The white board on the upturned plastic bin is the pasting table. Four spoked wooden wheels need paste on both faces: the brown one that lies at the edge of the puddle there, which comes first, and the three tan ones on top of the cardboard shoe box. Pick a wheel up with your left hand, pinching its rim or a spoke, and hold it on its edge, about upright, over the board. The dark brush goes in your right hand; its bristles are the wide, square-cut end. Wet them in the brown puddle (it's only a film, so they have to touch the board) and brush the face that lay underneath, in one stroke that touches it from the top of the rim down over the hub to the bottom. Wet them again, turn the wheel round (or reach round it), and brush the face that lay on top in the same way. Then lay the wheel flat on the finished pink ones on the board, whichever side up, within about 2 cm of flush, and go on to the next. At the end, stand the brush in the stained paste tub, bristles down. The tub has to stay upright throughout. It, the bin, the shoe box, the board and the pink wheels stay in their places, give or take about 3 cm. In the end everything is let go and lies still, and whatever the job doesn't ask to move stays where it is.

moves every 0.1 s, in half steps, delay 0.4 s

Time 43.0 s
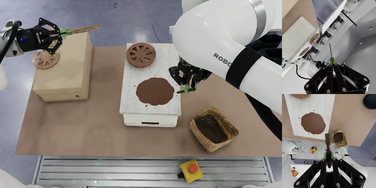C562 R530642329503598480598501521020e596578245 L434637387595508530482436575005e385581259

R466518511494500499490 L566506490477496504494
R482522509 L565510488479498505494
R486526510498500498490 L563512486479498503494
R494526511 L561514485479498503494
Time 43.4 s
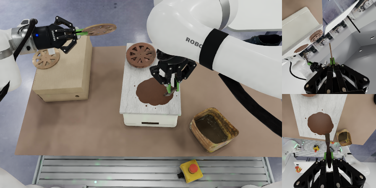C562 R518646331505596471598501521020e592578259 L449636385594515530481450585005e386581255

R496526514 L563516486479498505494
R497512508 L565516486479498505494
R499510504 L565516488479498505494
R499510504 L564516490479498505494
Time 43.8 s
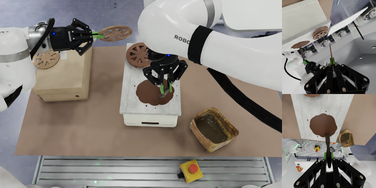C562 R515651333506595468598500521020e591579266 L462639383594522528481465592005e387581254

R499510504 L564514490479498505494
R500490498504500503490 L556514491483498503494
R502470490 L548512491485498504494
R502448498517500505490 L537510494488498502494
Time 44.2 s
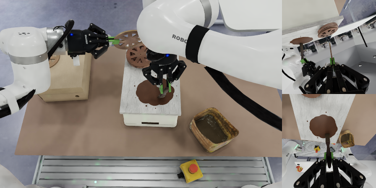C562 R514652333507594468598500521020e590579268 L476642379593529524481480596005e390580256

R503440509530500505490 L533506495489500502494
R503452521536500506490 L523506498491500503494
R501468520533500507490 L519506497493500503494
R499472530533500509490 L515504496
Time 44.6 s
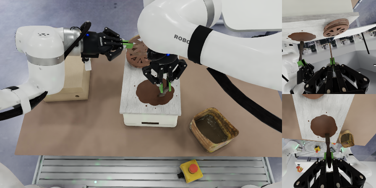C562 R514648333505596471598501520020e591579264 L488645376592534521480492598005e393580258

R502466527535500508490 L515504496496498501494
R502464525536500506490 L514504498
R500468522534500505490 L516504499496500501494
R502484514520500503490 L510504502
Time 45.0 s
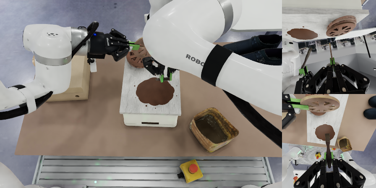C562 R514637337500600496598501520020e593578251 L492646375591536519480497598005e395580260

R500488512515500504490 L504502503
R499484516517500505490
R501480516520500503490
R503486507516500501490
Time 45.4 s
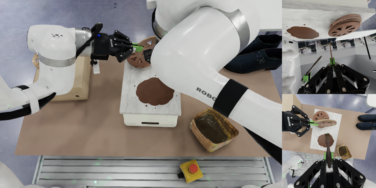C562 R514630342496598519598500520020e596578240 L495647375591537519480500598005e396580260

R500490510512500502490
R500492510512500502490
R501490508512500502490
R503488509512500502490
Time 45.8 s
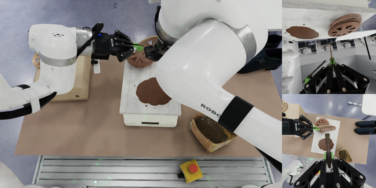C562 R513626345493595531598500521020e597579235 L495647375591537519480500598005e396580261

R501492506510500502490
R501498504
hold
hold
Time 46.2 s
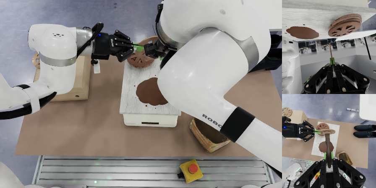C562 R513624347492592538598500521020e597580232 L495647375591537519480500598005e396580261

hold
hold
hold
hold
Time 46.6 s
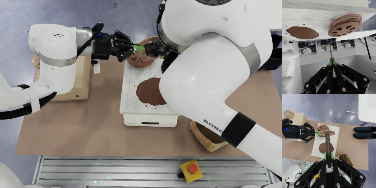C562 R513623348491591541598500521020e597580230 L495647375591537519480500598005e396580261

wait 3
R498504512502500502490
R496506524504500503490
R495514521
R494516511
R495520505
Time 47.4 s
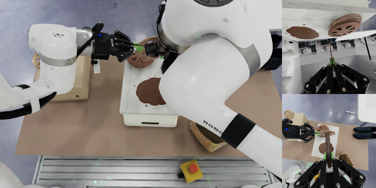C562 R513623348491590542598500521020e597580230 L495647375591537518480500598005e396580261

R495528503
R493540503
R491544503
R491546503
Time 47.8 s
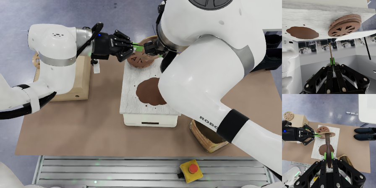C562 R513626351490590543598501521020e597580232 L495647375591537519480500598005e396580261

R491546503
R489548502
R489548504
R489548504
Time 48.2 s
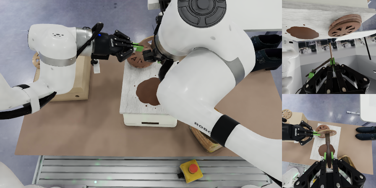C562 R512634351490590543598500521020e596580232 L495647375591538519480500598005e396580261

R489548504
R489546502
R489546502
R491538503
